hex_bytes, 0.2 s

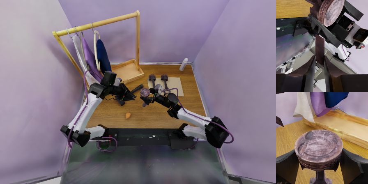R 45 725 391, -87 -9 48, 48 2 88, 71. L -32 654 328, 78 61 15, 50 -75 44, 16. Camera 976, 0 87 49, 100 0 0

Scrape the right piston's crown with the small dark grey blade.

800800800800800800A587948AE87C7B47C570BFFF
